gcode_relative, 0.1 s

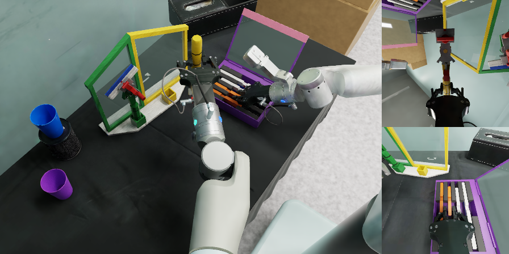R 475 -138 41, 74 5 -67, 6 -100 -1, 19. L 531 7 288, 73 -68 9, 68 73 0, 22. Camera 213 419 840, 33 -40 -86, -78 -63 0

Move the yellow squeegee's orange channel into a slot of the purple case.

T1 G91 G1 X-0.6 Y0.1 Z4.6 A0.0 B0.1 C0.0 S24.3
T2 G91 G1 X0.0 Y0.0 Z0.0 A0.0 B0.0 C0.0 S0.0
